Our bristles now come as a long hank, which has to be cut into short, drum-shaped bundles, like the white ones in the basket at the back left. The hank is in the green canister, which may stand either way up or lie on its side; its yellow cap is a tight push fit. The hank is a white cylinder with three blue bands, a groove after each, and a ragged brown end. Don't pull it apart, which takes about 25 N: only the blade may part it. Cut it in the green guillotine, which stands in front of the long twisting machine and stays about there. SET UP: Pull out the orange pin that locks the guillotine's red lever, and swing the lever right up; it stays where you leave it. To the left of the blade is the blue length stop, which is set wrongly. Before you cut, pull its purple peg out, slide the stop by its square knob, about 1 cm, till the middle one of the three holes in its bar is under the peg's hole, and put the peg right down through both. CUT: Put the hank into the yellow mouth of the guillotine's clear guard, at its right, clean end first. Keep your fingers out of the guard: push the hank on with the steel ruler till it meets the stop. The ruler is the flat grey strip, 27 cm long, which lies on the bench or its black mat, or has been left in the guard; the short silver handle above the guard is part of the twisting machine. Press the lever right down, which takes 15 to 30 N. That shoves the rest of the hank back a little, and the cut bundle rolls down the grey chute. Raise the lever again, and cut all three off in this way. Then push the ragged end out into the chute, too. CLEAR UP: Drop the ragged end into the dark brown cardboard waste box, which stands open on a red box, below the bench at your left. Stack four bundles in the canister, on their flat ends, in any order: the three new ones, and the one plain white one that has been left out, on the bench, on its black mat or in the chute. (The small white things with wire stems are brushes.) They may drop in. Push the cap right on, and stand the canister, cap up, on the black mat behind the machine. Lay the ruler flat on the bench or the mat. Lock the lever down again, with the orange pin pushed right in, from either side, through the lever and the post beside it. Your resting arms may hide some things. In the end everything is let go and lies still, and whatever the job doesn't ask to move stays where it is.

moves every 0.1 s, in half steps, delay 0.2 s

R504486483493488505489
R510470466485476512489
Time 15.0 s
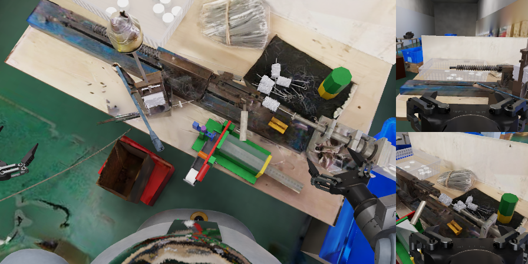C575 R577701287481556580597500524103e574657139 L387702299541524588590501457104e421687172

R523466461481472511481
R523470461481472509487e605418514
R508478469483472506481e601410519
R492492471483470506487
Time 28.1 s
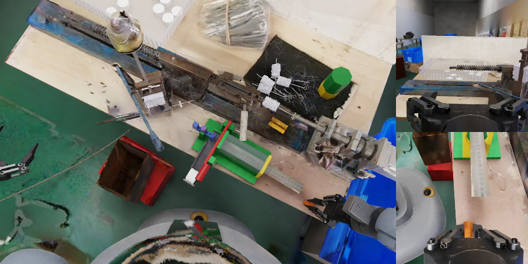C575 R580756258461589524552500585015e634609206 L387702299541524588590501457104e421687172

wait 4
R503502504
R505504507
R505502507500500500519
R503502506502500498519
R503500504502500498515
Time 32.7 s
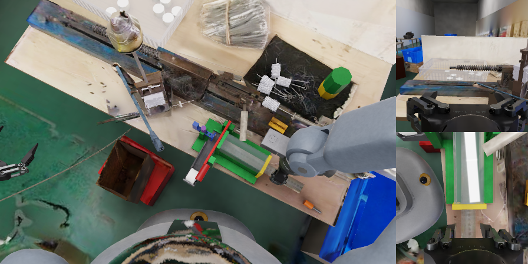C575 R554738279499600501552499585044e594582276 L387702299541524588590501457104e421687172

hold
R500518500
R500536500
R500534500
R500524502
R498510502500498500476
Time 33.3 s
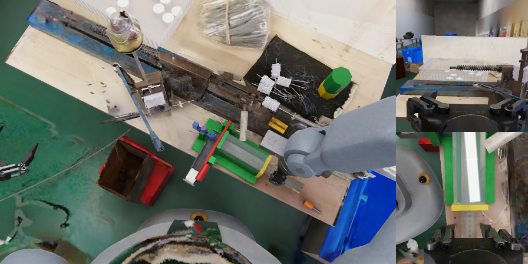C575 R554743279500600501552500585044e593585278 L387702299541524588590501457104e421687172

R498504500500500500476e491500505
R498500502500500500482
R502500500500500500494
hold
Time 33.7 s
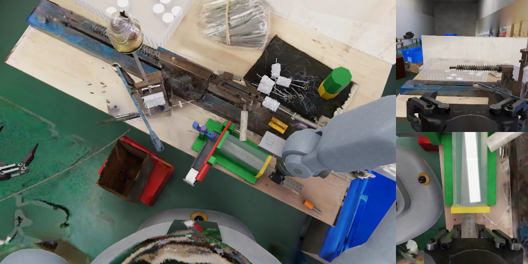C575 R554745279500600501552500585021e592587279 L387702299541524588590501457104e421687172

hold
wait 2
R500496500
R500492500
R524492483
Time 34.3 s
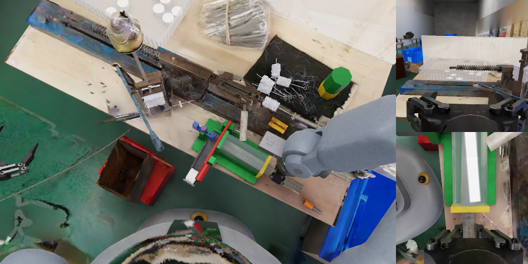C575 R554745279500600501552499585020e593587279 L387702299541524588590501457104e421687172

R550494465
R549496461
R548496463
R554494463
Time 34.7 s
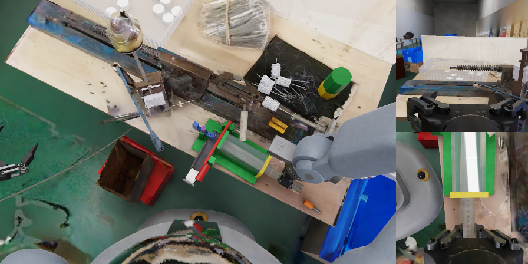C575 R561743274500600501552499585020e597584275 L387702299541524588590501457104e421687172

R548496463
R546498466
R556498464e537492459
R541500474e530496468
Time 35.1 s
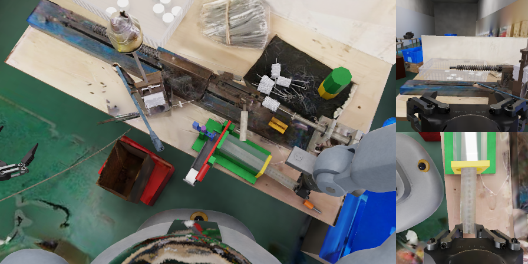C575 R571743268499600501552499586020e602582270 L387702299541524588590501457104e421687172

R539500475
R551498471
R543500472
R541500476
